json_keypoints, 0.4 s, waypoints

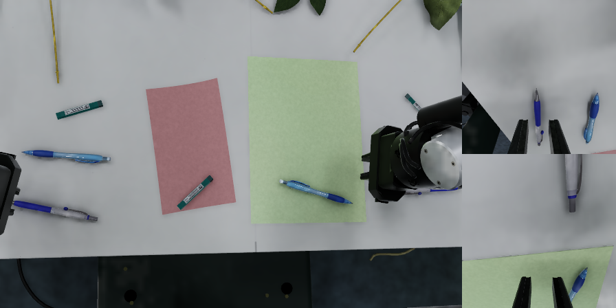R 240 -194 47, 1 10 -100, -100 10 0, 22. L 184 381 54, -4 -19 -98, 97 -24 0, 22. Camera 142 201 860, 14 -19 -97, -1 -98 19
{"right": {"points": [239.0, -205.6, 166.0, 260.8, -195.9, 46.6, 218.9, -191.8, 46.7]}, "left": {"points": [189.1, 403.1, 171.8, 204.2, 375.6, 54.1, 163.7, 385.5, 54.0]}}

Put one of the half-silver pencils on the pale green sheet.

{"right": {"points": [239.0, -204.8, 162.6, 261.0, -195.0, 43.2, 219.4, -190.5, 43.2]}, "left": {"points": [187.0, 400.7, 132.9, 202.0, 372.5, 15.3, 161.1, 381.3, 15.4]}}
